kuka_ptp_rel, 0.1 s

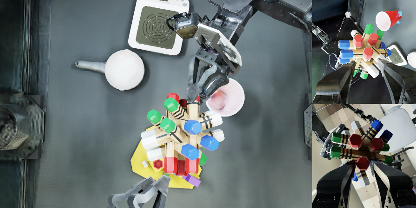R joints -39 10 7 85 95 11, 51 -45 339, -85 52 -8, -18 -44 -88, 22. L joints -33 5 -16 53 83 29, -86 21 385, 54 -63 -55, -20 54 -82, 35. Camera 7 -5 863, 7 6 -100, 0 -100 -6

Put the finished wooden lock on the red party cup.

R: GRIP(0.0)
L: PTP_REL {A1 0.03, A2 -0.01, A3 0.10, A4 -0.01, A5 -0.06, A6 -0.03}
L: GRIP(36.3)
